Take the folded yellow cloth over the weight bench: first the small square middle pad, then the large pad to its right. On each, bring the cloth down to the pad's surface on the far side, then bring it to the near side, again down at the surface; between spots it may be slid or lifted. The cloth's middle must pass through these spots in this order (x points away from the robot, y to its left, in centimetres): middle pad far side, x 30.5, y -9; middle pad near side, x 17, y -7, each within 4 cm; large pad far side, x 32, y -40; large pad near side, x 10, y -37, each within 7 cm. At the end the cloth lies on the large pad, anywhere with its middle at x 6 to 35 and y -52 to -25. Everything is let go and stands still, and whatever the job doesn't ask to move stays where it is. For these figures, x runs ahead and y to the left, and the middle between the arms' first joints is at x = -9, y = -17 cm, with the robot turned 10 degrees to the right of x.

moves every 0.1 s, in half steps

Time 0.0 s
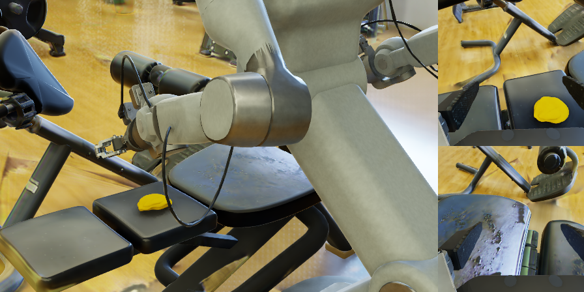C524 R554637636436559550559495581101e649556532 L442643559460555573588501547101e510565425

L505506503496512501500
L511512505491524502500
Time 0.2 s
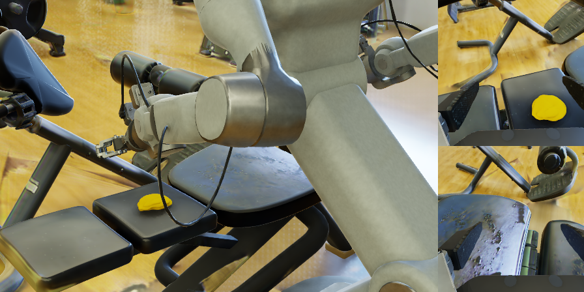C524 R554637636436559550559495581101e649556532 L444644559465557575591502541101e507565424

L509516504488532505500
L509518504486536505500
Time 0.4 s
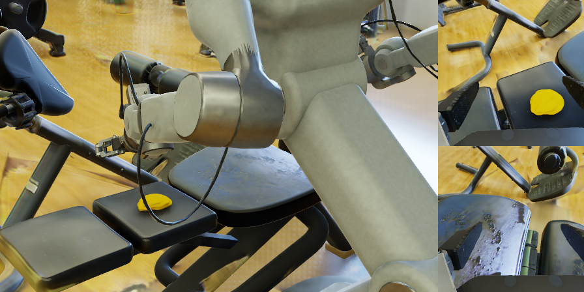C524 R554637636436559550559495581101e649556532 L446645560474560576595505529101e500564422

L507520504486538505500
L505518505486536507500
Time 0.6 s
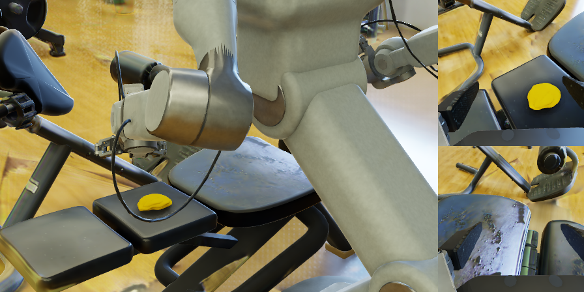C524 R554637636436559550559495581101e649556532 L447647560483563576598507516101e491564421

L503522503486536507500
L507520506486538505500
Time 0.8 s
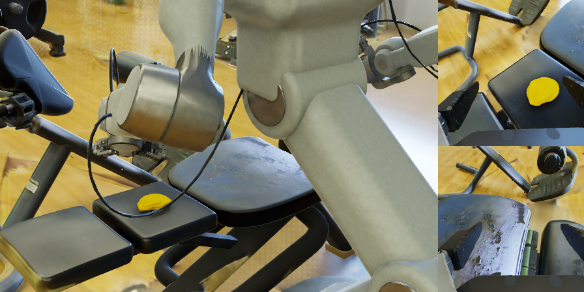C524 R554637636436559550559495581101e649556532 L448650561492566574600509502101e482563422

L505522503486536505500
L507522504486536505500
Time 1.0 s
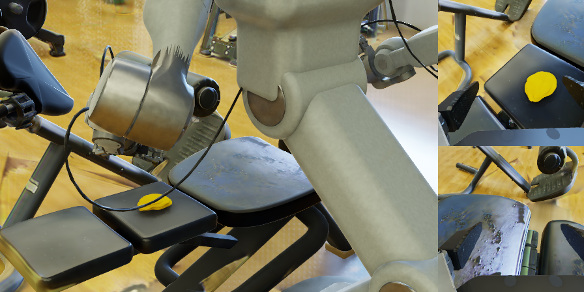C524 R554637636436559550559495581101e649556532 L450652561501570572599511488101e473563423

L510524502486536505500
L505522505486536505500
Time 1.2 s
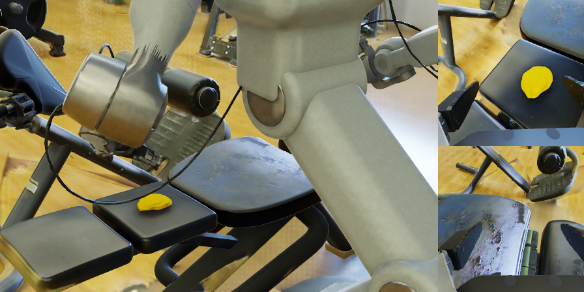C524 R554637636436559550559495581101e649556532 L451653561507572569597511478101e466562425

L507524506486538505500
L505522505488538507500
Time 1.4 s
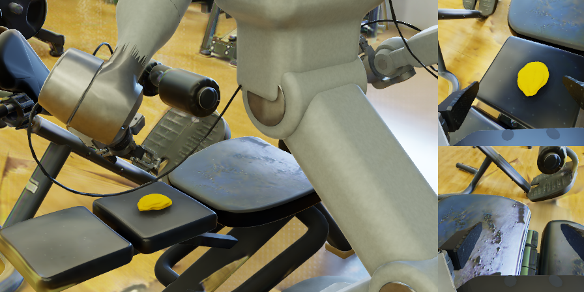C524 R554637636436559550559495581101e649556532 L452656561517577562591511461101e457562429

L505522503486536505500
L505522503486536505500
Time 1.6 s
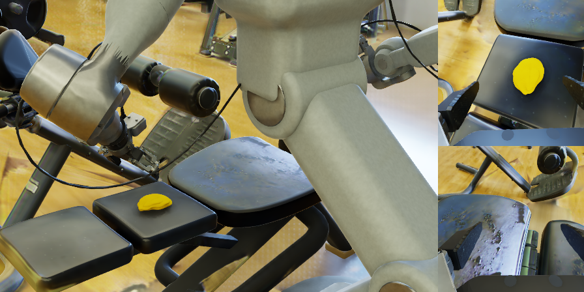C524 R554637636436559550559495581101e649556532 L454659561524580555585510448101e450563434

L502522507488536505500
L505522505486536505500
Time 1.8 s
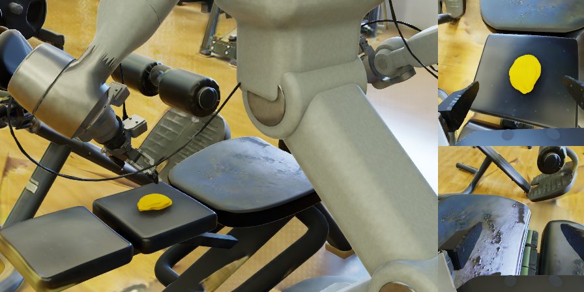C524 R554637636436559550559495581101e649556532 L455661561530583548577509437101e445564439

L503522505486536505500
L502522507488536505500
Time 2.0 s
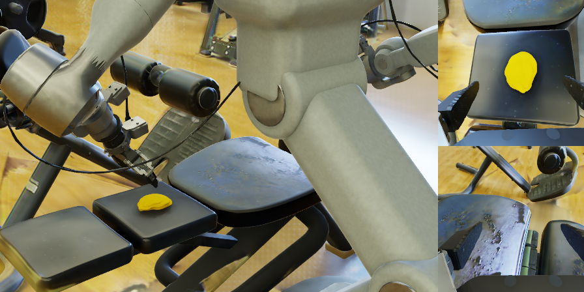C524 R554637636436559550559495581101e649556532 L456663560534585539567507427101e441566445

L502522507489532503500
L504516507491528502500
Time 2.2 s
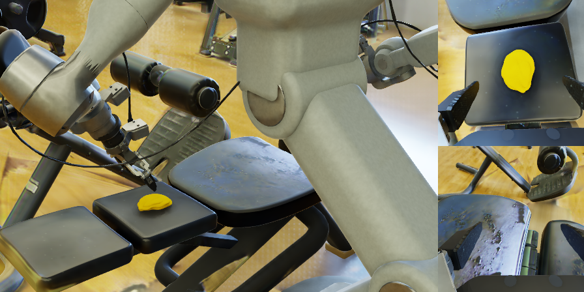C524 R554637636436559550559495581101e649556532 L456665560538587532558504419101e438568450

L502514507491524504500
L503514505491522504500
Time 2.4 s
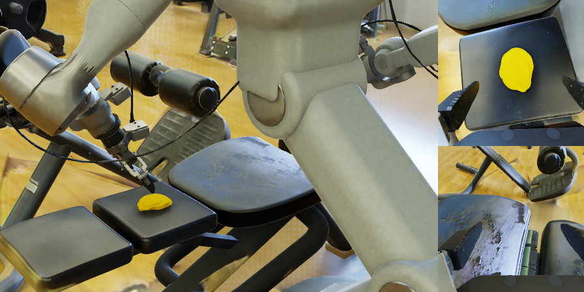C524 R554637636436559550559495581101e649556532 L457667560539589525551502414101e436570455

L507512506493522502500
L503514505493522502500
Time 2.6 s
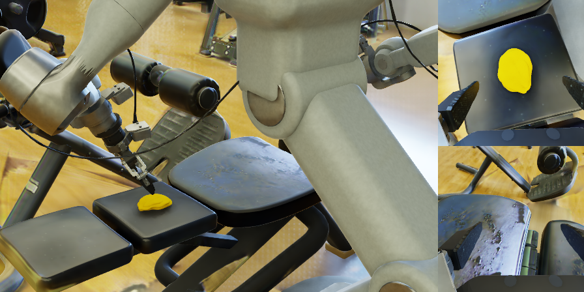C524 R554637636436559550559495581101e649556532 L457668561540590520544500410101e435571458

L501510502496514501500
L499504504
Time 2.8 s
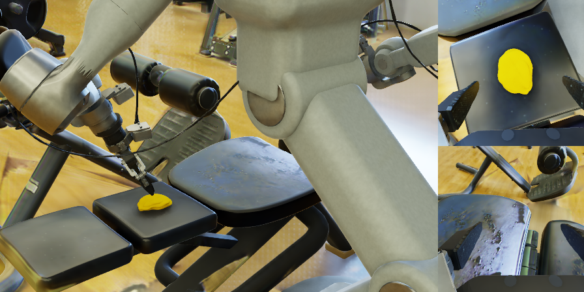C524 R554637636436559550559495581101e649556532 L457669561540590517541499409101e434572461

hold
hold
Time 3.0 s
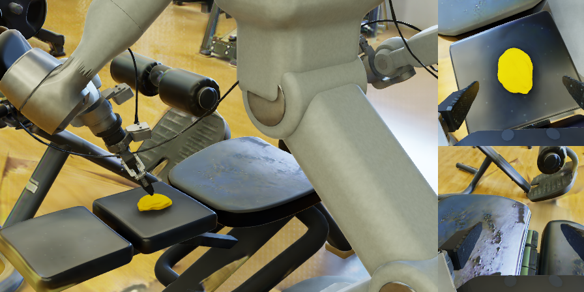C524 R554637636436559550559495581101e649556532 L457669561540590517540499409101e434572461

hold
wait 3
L503518503500500500486
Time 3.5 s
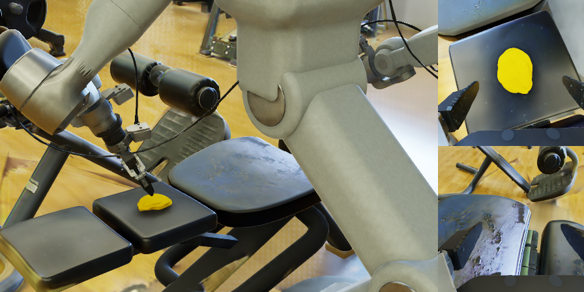C524 R554637636436559550559495581101e649556532 L457669561540590517540499408099e435572461

L506534508500500500486
L507526506498500500490
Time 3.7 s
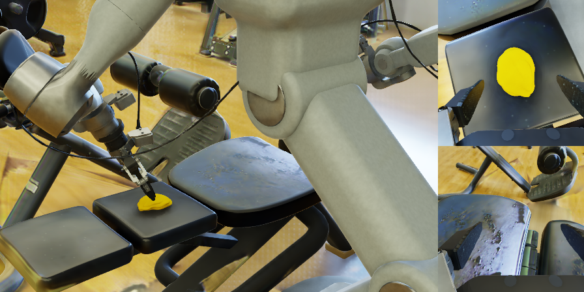C524 R554637636436559550559495581101e649556532 L458673562540590517540499408089e436574463

L507522504
L507522506
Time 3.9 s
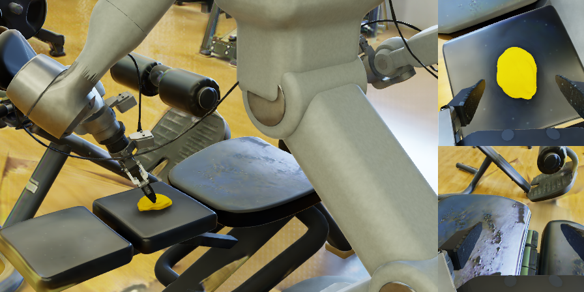C524 R554637636436559550559495581101e649556532 L459675562540590516540499408088e436575464

L509522504
L505516503
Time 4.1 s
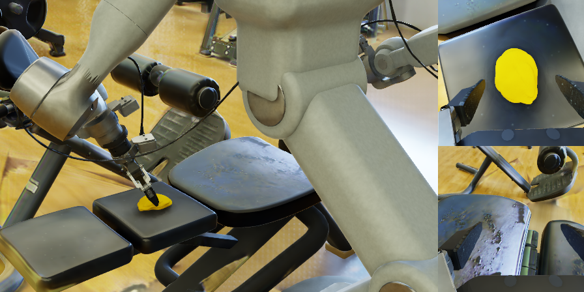C524 R554637636436559550559495581101e649556532 L460677563540590516540498408088e437576465

L503514503
L505514503
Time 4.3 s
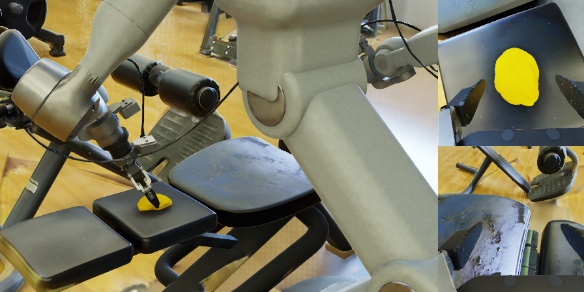C524 R554637636436559550559495581101e649556532 L460678563540590516540499408088e437577465

L505514503e497500505
L505514503e497500505
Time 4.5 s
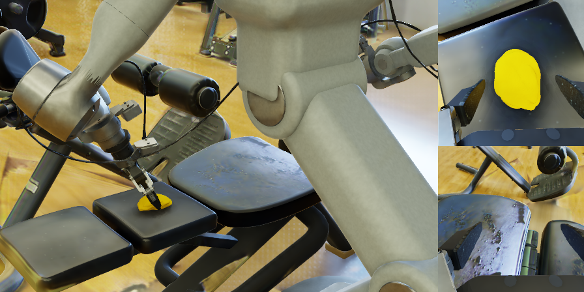C524 R554637636436559550559495581101e649556532 L461680563540590516540499408088e437577466

L504512501
L502506500500500500460
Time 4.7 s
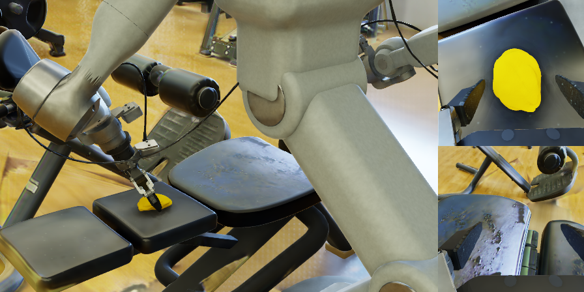C524 R554637636436559550559495581101e649556532 L461680563540590516540498408082e437577466

L501502502500500500460
L500500502502500500460
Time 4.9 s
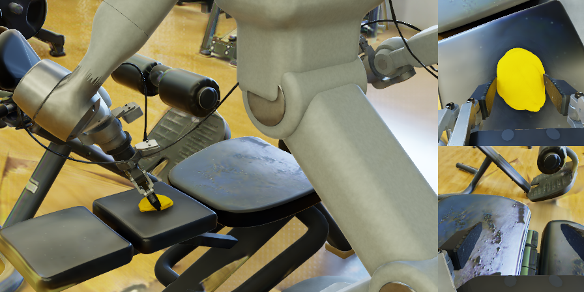C524 R554637636436559550559495581101e649556532 L461681564540590516540499408058e437577466

L500502500500500500477
L499502498500500500479
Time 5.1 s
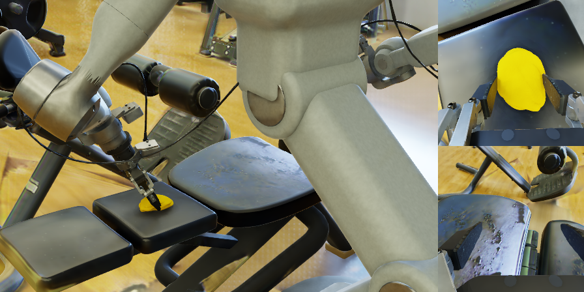C524 R554637636436559550559495581101e649556532 L461681564540590516540499408057e437577466

L499500498500500500480
L498500500500500500480
L498500500
L498500500
L498500500
hold
L488490518500490500490
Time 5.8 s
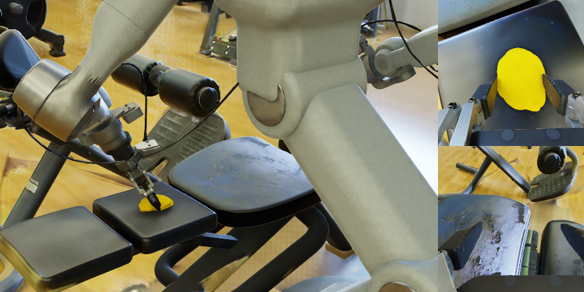C524 R554637636436559550559495581101e649556532 L461680564540590517541498409056e437577466

L475478535500482500490
L462482555502488500490
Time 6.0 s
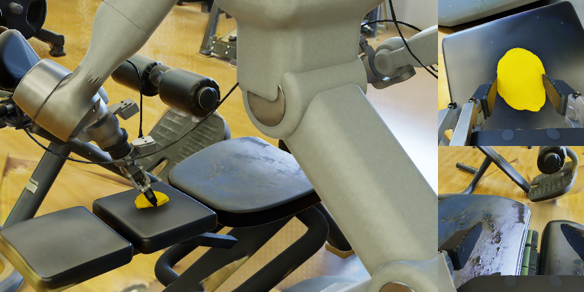C524 R554637636436559550559495581101e649556532 L458679567539590518546498411056e437578468

L460492564
L466498556
